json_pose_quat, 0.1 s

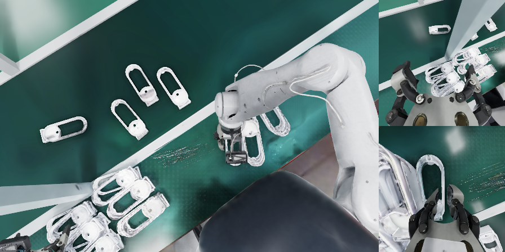R 264 -149 22, -34 21 -92, 52 85 0, 18. L 347 442 243, 74 -33 -59, -38 -92 3, 121. Camera 239 29 1196, 13 -9 -99, -56 -83 0
{"right": {"position": [0.264, -0.149, 0.022], "rotation": [0.196, -0.265, -0.942, -0.057], "gripper": 0.018}, "left": {"position": [0.347, 0.442, 0.243], "rotation": [0.103, 0.877, -0.167, 0.439], "gripper": 0.121}}

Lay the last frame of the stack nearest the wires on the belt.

{"right": {"position": [0.266, -0.149, 0.022], "rotation": [0.190, -0.265, -0.944, -0.054], "gripper": 0.002}}
